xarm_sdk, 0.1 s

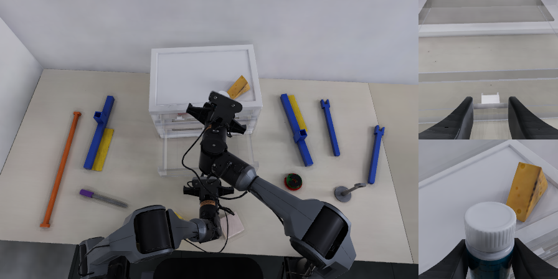R 413 -11 284, 88 -4 -47, -20 -93 -30, 36. L 283 9 40, 88 5 -47, 6 -100 0, 29. Camera 10 -6 937, 41 2 -91, 5 -100 0
right.set_servo_cartesian([413.0, -11.0, 283.5, -148.0, -56.1, -39.7])
right.set_gripper_position(313)
left.set_servo_cartesian([282.9, 9.3, 39.7, 179.4, -61.7, 4.0])
left.set_gripper_position(251)

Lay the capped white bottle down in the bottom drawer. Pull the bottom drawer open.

right.set_servo_cartesian([394.7, -20.5, 258.0, -148.3, -44.8, -45.4])
right.set_gripper_position(0)
left.set_servo_cartesian([259.8, 7.2, 35.9, 179.6, -60.6, 2.9])
left.set_gripper_position(0)
